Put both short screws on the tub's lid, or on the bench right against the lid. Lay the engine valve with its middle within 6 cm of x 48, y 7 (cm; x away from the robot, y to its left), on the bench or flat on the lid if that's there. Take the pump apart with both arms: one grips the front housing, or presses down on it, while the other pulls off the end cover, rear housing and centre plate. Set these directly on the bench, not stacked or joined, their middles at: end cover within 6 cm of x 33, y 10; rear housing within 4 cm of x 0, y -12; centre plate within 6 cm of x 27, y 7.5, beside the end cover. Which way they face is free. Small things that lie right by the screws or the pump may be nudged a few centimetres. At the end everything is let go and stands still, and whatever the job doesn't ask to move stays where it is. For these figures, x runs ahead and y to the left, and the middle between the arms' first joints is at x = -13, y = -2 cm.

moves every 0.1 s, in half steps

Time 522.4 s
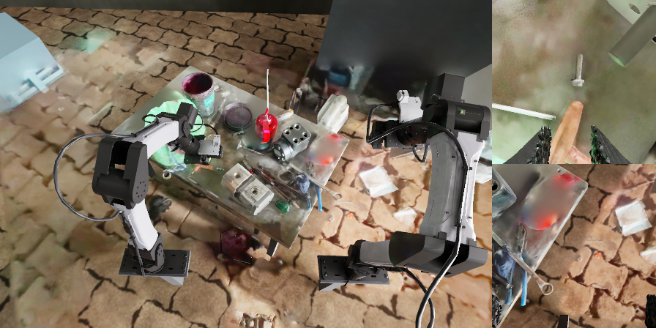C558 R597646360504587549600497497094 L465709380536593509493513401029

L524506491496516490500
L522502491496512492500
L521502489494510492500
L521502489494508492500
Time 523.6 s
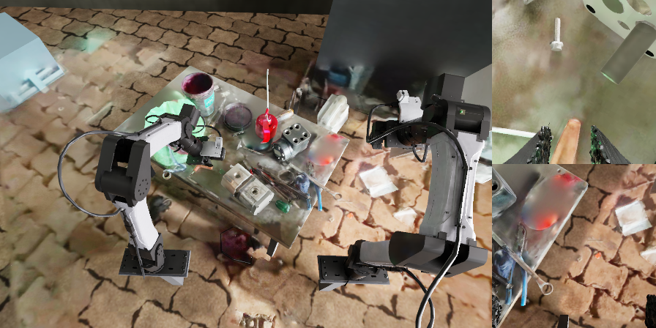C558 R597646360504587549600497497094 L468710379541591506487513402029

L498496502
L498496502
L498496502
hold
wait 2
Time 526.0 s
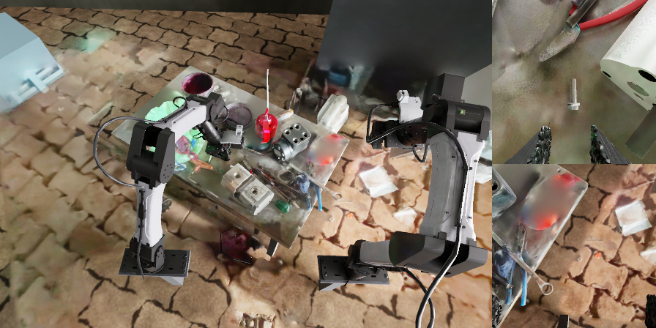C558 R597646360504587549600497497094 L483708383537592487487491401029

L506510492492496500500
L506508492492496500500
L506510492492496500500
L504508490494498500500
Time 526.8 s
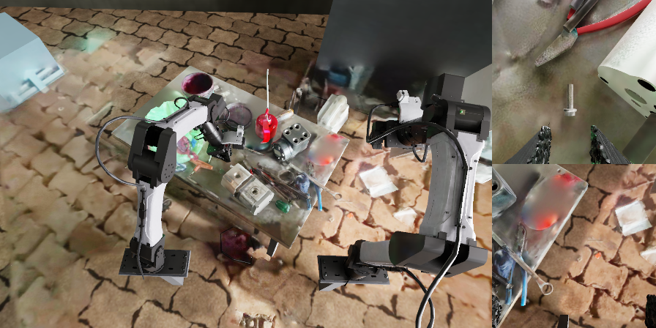C558 R597646360504587549600497497094 L484709382538591485489488401029

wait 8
L504522496
L508536494500498500500
L512546495
L516544501
L518536509506498498500
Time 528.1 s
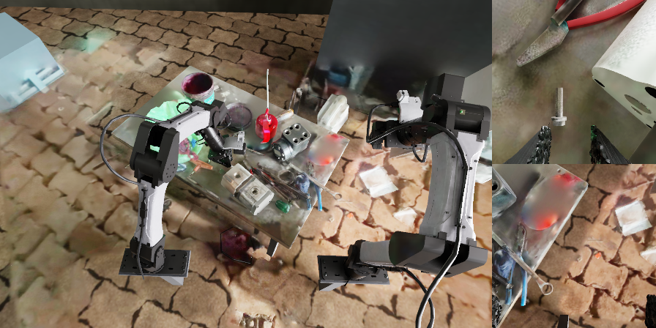C558 R597646360504587549600497497094 L485715379537591482489485402029

L514528511506498498500
L512526511506498498500
L512526509506498498500
L510526506506498498500
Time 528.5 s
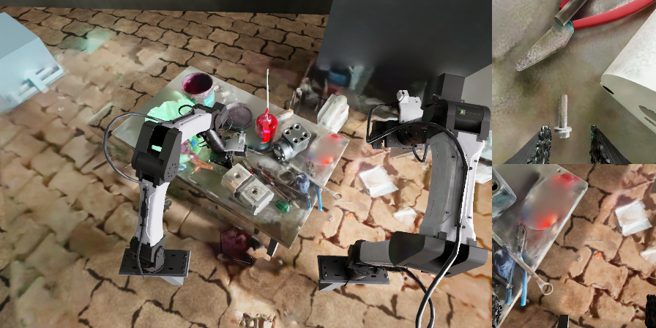C558 R597646360504587549600497497094 L486718380537591483490486402029

L512526507506498498500
L510522508506498498500
L510518508506498498500
L508512508
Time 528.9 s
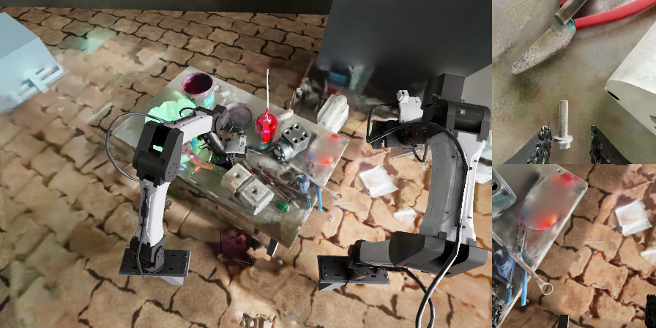C558 R597646360504587549600497497094 L486720380538591483490486401029

L508508506
L506508506
L506508506
L506508504
L506508506
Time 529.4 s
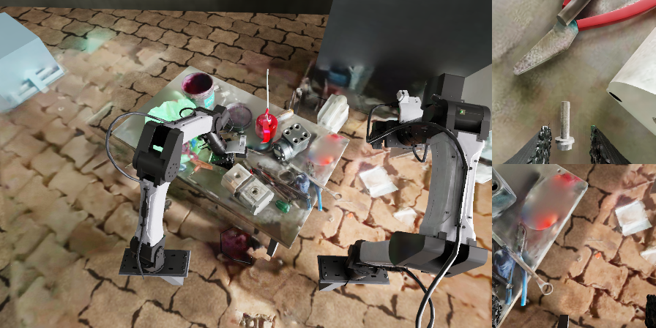C558 R597646360504587549600497497094 L486720380538591484491486401029

L504508502
L504508502502502500472
L504508502502502500472
L502506500502502500490
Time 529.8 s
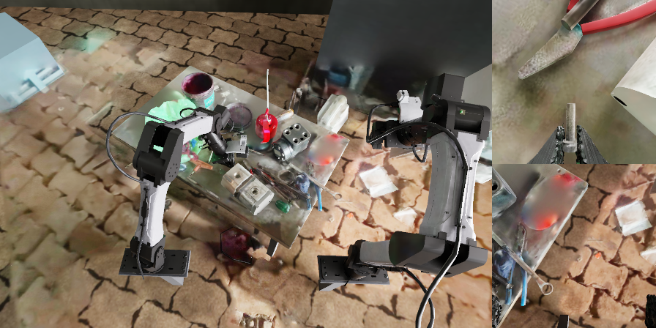C558 R597646360504587549600497497094 L487721380539591485491488401011

L500506500502500500490
L498506500500500502490
L496506500
L496506500
L496506500
L496506500
L496506500
L496506500
L496506500
L496506500
L496506500
L488476501
L480448505
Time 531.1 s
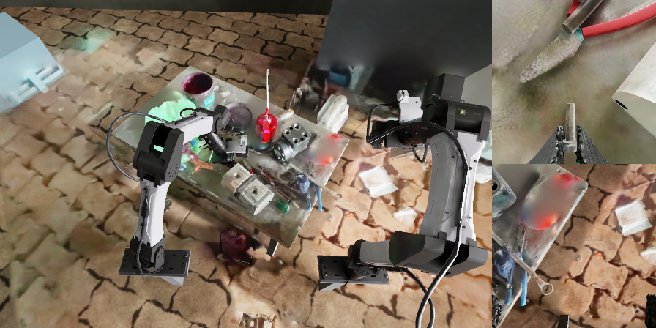C558 R597646360504587549600497497094 L487721380539591485491488401011

L484428543508488500491
L490410584518474495491
L504410624527462489490
L507422643527454485491
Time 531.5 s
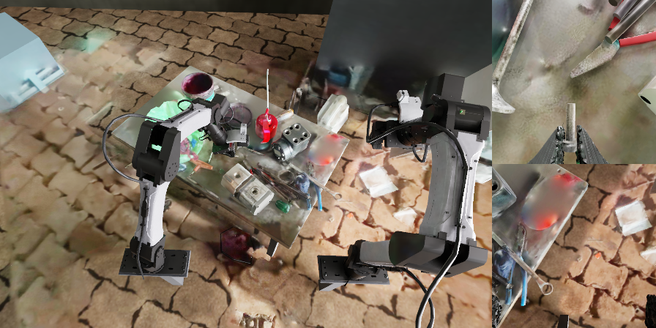C558 R597646360504587549600497497094 L488712391540592495500495400011

L515438653527452483491
L521446655529452479491
L522446661531452477491
L522438667533452474491
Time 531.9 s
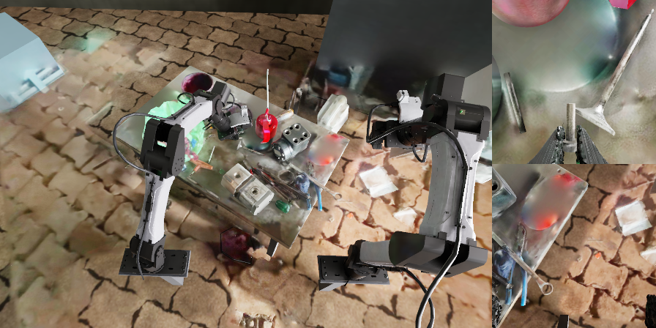C558 R597646360504587549600497497094 L491711411543589513522503402011

L520436669535454472491
L516438663534456470490
L511446645532460469491
L508452633531466471491
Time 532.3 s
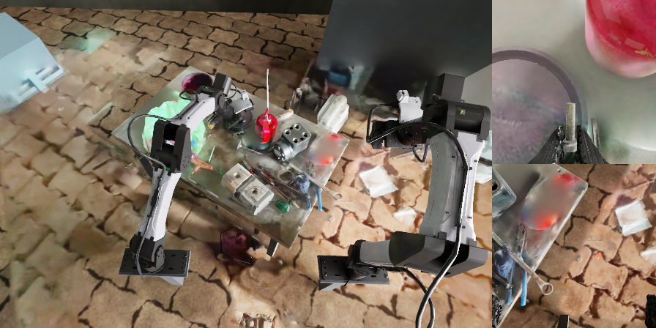C558 R597646360504587549600497497094 L495712430547583530541509409011

L502454614529472473490
L501448606529476475491
L498440588527480479491
L496434578527484481491
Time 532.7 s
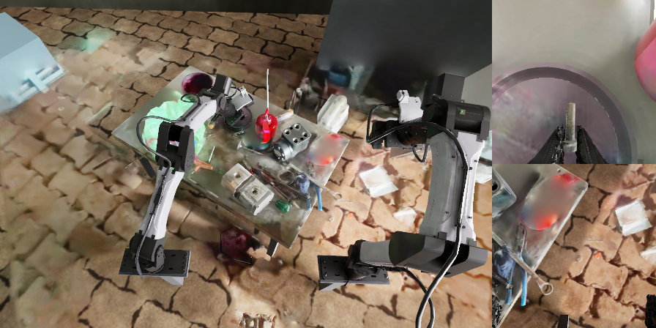C558 R597646360504587549600497497094 L497715440549579538551510414011

L495430562525490485491
L495430552523492487491
L492432546521494489491
L492434544521496489490
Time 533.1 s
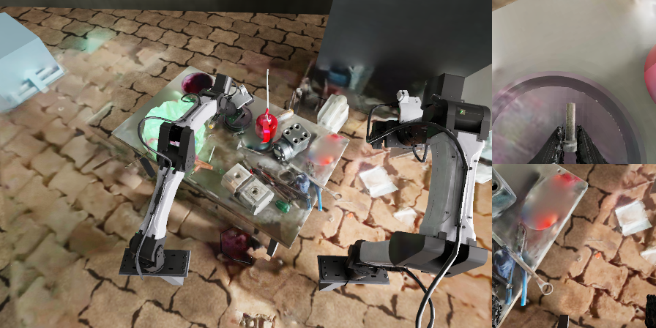C558 R597646360504587549600497497094 L497714441549577540553510416011

L492434544520496491491
L492436542520496491491
L492444536518498491491
L495462522512498495491
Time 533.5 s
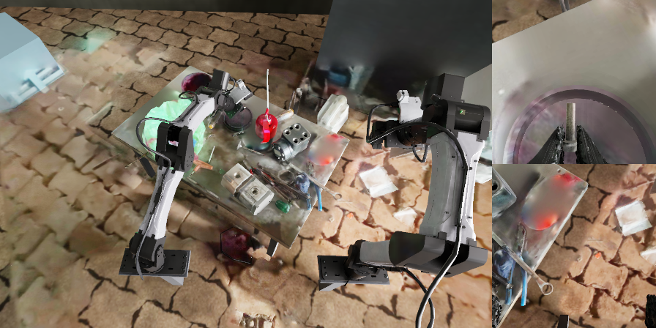C558 R597646360504587549600497497094 L495710446550573546555514418011

L502474508506500496490
L508478500
L508480498
L508484496
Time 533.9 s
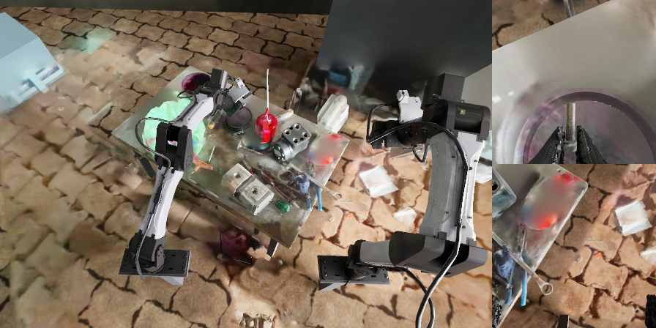C558 R597646360504587549600497497094 L495709448550572548556515418011

L506484496
L504484498
L502484498
L502486498
L502486498
L500488498
L500488500
L500488500
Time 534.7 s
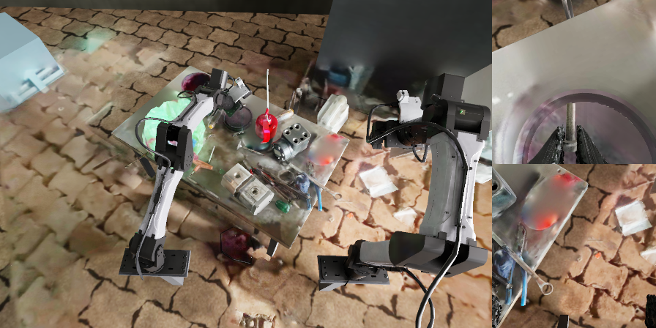C558 R597646360504587549600497497094 L495708447551572548555515418011

L500488500
L500490500
L500492500
hold
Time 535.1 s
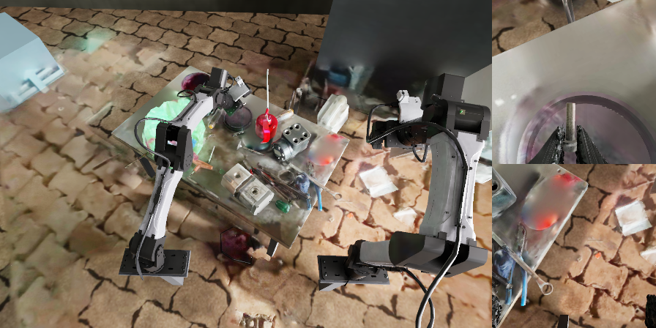C558 R597646360504587549600497497094 L495707448551571548556515418011

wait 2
L498504498
L498504498
L498506498
L496528496
L492550496
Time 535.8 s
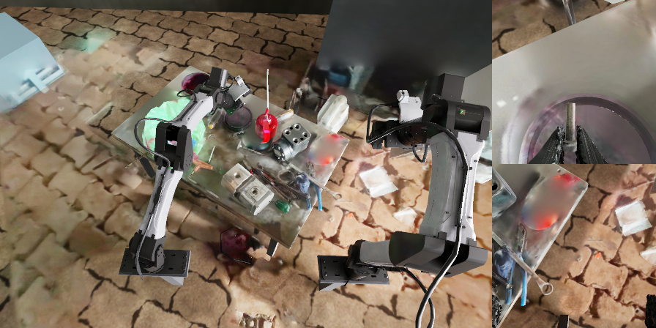C558 R597646360504587549600497497094 L495707448551571548556516418011

L494562496
L498566498
L500546502
L500534504
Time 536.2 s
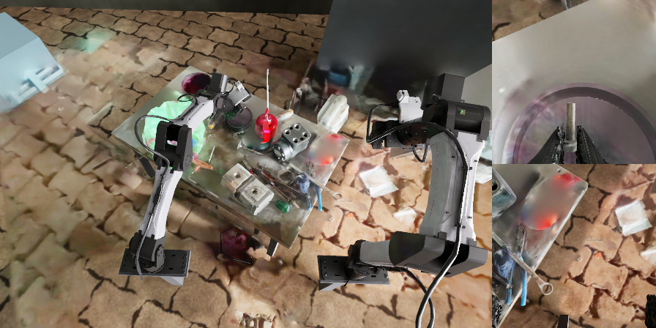C558 R597646360504587549600497497094 L495712447551571548555515418011

L500530502502502500514
L498532500500502500510
L498534498498502502507
L496536496
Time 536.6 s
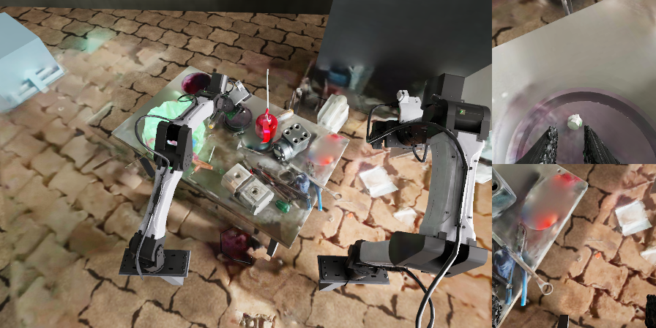C558 R597646360504587549600497497094 L496711447552570549555516418021

L496534496
L496532496
L496524498
L496518500
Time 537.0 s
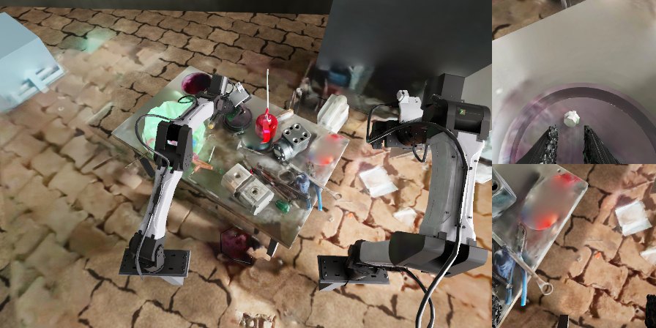C558 R597646360504587549600497497094 L496713447552571548555516418021

L498518500
L498518500
L498518500
L498516500
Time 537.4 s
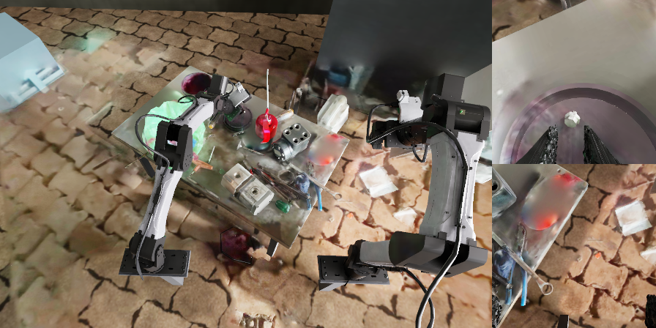C558 R597646360504587549600497497094 L496713447552570548555516418021

L498516500
L498514500
L498508500
hold
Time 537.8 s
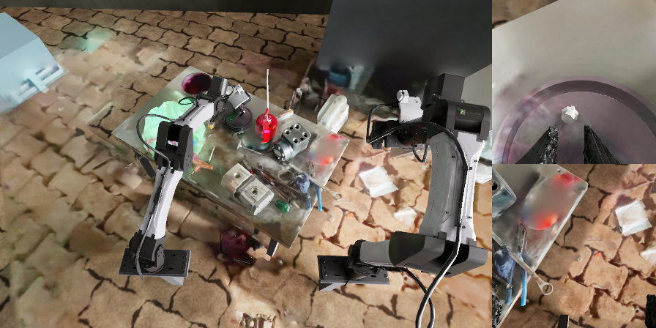C558 R597646360504587549600497497094 L495716447551572547555515418021

L500492500
L502494500
L502492500
L502492500
L502494500
L500494500
L502494500
L502494500
L500494500
L500494500
L500494500
L500494500
L500494500
L500494500
L500494500
L494464492
L489432481
L493420436498510510500
L499412394493522522500
